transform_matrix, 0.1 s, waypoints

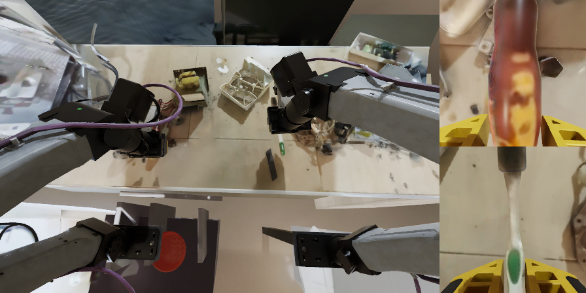R 322 -143 60, 25 2 -97, 8 -100 0, 12. L 246 211 66, 24 1 -97, 2 -100 0, 35. Camera 67 11 548, 36 3 -93, 3 -100 -2
right matrix: 0.966 0.084 0.245 0.322 0.081 -0.996 0.020 -0.143 0.246 0.000 -0.969 0.060; gripper: 0.012
left matrix: 0.970 0.018 0.244 0.246 0.017 -1.000 0.005 0.211 0.244 -0.001 -0.970 0.066; gripper: 0.035

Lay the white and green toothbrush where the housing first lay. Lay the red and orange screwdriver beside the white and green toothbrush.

right matrix: 0.967 0.074 0.243 0.321 0.073 -0.997 0.014 -0.123 0.243 0.004 -0.970 0.080; gripper: 0.000
left matrix: 0.969 0.023 0.244 0.245 0.021 -1.000 0.009 0.210 0.244 -0.004 -0.970 0.066; gripper: 0.000
